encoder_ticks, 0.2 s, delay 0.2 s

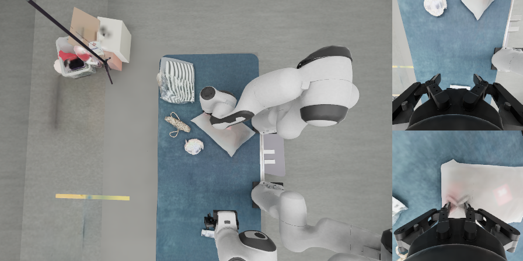R joints -8 2 1 -156 11 150 69, 363 -284 60, -12 11 -99, -75 64 17, 35. L joints 1 -41 -1 -153 1 112 44, 332 251 312, 1 2 -100, -100 -1 -1, 85. Camera 449 -99 1078, 0 -7 -100, -100 -3 0
1958,2070,2065,271,2177,3752,2830,35,2054,1582,2037,312,2058,3322,2548,85

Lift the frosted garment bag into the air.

1957,1941,2065,266,2138,3634,2841,24,2054,1582,2037,312,2058,3322,2548,85
